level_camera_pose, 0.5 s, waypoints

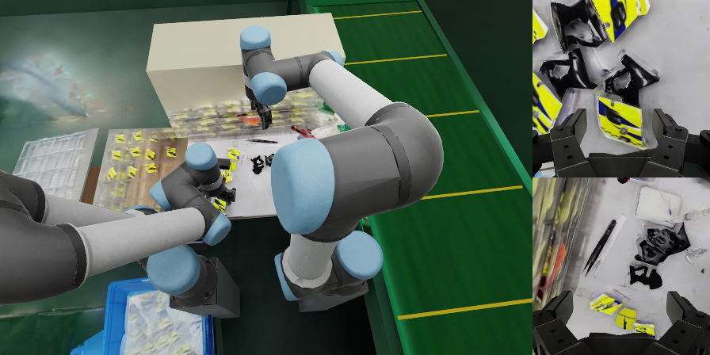R -31 721 627, 0 100 0, 41 0 -91, 85. L -176 892 402, 0 100 1, 99 0 -12, 60. Camera 924, -1 88 48, 100 1 0
R492680407500600500541500409085 L456723351500600501599500488060

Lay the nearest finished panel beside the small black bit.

R492680407501600500542500409085 L456726351500600501599500489060
